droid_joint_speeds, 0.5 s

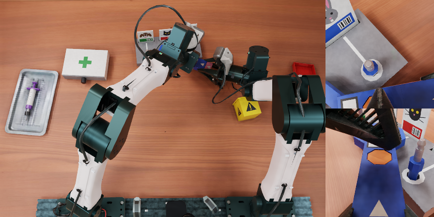R joints 0 129 60 34 -61 -30, 457 -103 42, 40 88 -27, 91 -42 -2, 36. L joints -32 127 92 -15 2 3, 487 -52 76, 55 -37 -75, -56 -83 0, 0. Camera 22 29 897, 32 1 -95, -1 -100 -1

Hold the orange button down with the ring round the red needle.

[0.00, 0.00, 0.00, 0.00, 0.00, 0.00, 0.75, 0.00, 0.00, -0.02, 0.00, 0.00, 0.00, 1.00]
